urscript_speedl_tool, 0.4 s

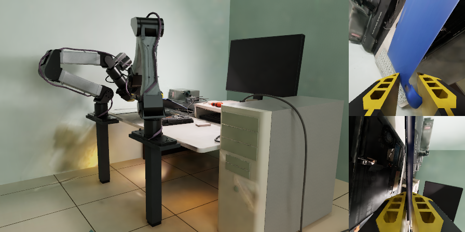R -65 180 1349, 57 38 72, 22 -92 32, 6. L -209 182 1451, 48 78 39, -9 49 -87, 31. Camera 278, 0 19 98, 100 0 0

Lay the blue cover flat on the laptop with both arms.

speedl(in_tool([-0.041, -0.018, -0.035, -0.01, -0.36, 0.12]), a=5) # right
rq_move(255) # right
speedl(in_tool([0.040, -0.001, 0.034, -0.15, 0.20, 0.27]), a=5) # left
rq_move(185) # left
